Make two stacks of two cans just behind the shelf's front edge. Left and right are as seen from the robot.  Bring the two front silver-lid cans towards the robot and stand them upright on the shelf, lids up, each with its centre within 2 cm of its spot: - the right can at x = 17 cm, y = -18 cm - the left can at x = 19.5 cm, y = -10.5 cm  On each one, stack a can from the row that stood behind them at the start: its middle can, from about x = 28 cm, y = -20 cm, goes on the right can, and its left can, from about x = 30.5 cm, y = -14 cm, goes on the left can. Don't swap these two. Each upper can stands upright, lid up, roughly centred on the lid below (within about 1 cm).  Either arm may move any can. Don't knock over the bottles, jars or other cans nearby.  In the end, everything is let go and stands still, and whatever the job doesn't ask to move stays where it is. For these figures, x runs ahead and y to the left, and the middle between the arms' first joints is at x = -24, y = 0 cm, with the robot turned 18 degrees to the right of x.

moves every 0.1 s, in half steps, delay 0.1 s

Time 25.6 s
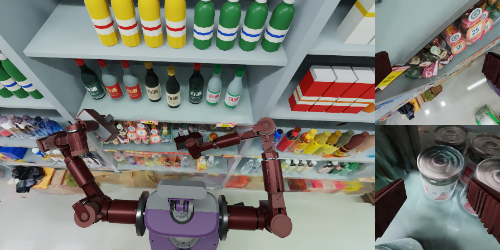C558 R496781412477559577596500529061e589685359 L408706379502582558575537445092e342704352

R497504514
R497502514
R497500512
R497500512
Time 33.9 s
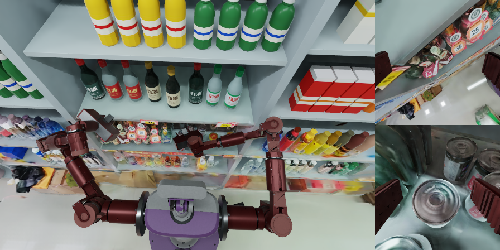C558 R493777409470559575593500537070e595688360 L408706379502582558575537445092e342704352

R500508500
R500506500
R500506500
R500506500
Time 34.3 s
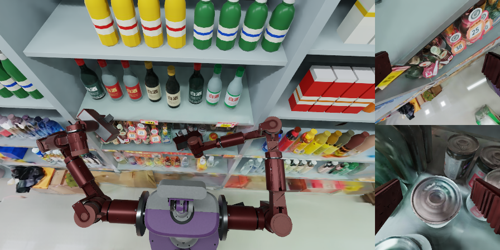C558 R493778409470559575593500537070e595689361 L408706379502582558575537445092e342704352

R500506500
R500506500
R500504500
R500504500
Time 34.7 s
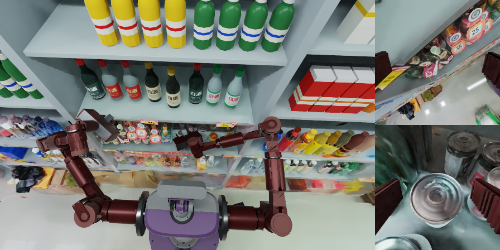C558 R493779409470559575593500537070e595689361 L408706379502582558575537445092e342704352

R502504500
R500504500
R500506500
R500506500
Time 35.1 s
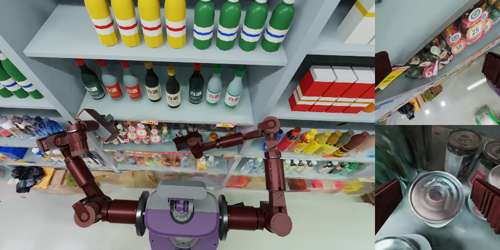C558 R493781409470559575593500537070e594690361 L408706379502582558575537445092e342704352

R500504500e494494499
R500504500
R500504500
hold
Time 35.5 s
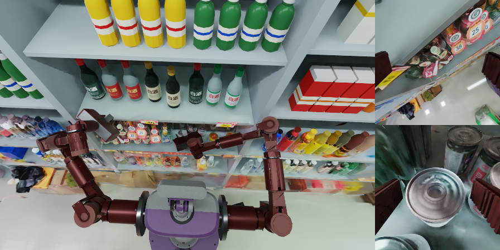C558 R494782409470559575593500537070e594690361 L408706379502582558575537445092e342704352

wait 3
R500500500500502500494
R500500502500502500494
R500500500500500500489
R502500500500500500489
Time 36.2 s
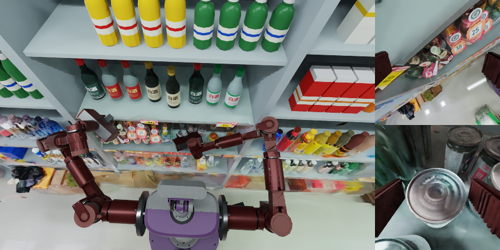C558 R493782409471559575593500536059e593690361 L408706379502582558575537445092e342704352

R500500500500500500489
R500500500500500500489
R500500500500500500489
R500500500500500500494
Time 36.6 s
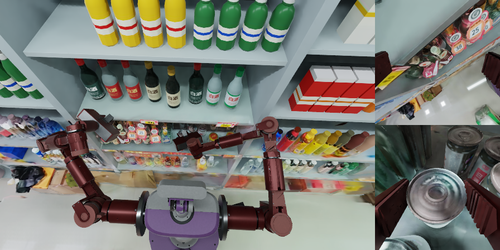C558 R493782409471559575593500536051e593690361 L408706379502582558575537445092e342704352

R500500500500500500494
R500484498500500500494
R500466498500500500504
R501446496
